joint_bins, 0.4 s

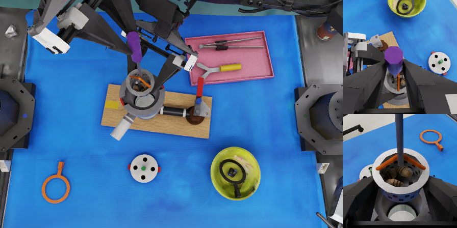R joints -25 26 -7 71 81 -106, 33 51 221, -81 45 -37, 49 87 -1, 45. L joints 22 -10 0 -37 71 53, 38 58 368, -37 -62 -69, -87 49 3, 16. Camera -129 7 668, 21 -3 -98, 1 -100 3

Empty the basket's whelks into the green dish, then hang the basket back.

127 129 126 127 129 128 0 129 129 129 127 128 132 0
